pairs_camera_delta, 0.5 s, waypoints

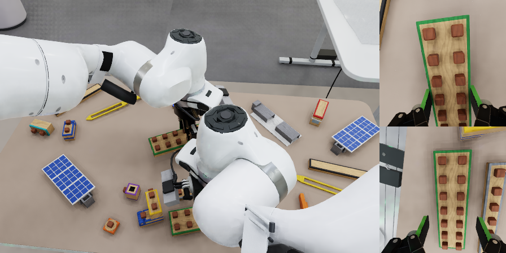R 58 203 712, 0 64 77, -19 -75 63, 81. L -7 28 853, 0 64 77, 35 72 -60, 64. Camera 738, 0 -64 -77

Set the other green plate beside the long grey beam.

R: rotation rx=+0.1 ry=+0.0 rz=+0.0 grip=+1 | L: position x=+19 y=+11 z=+6 rotation rx=+0.1 ry=+4.8 rz=+5.7 grip=-39
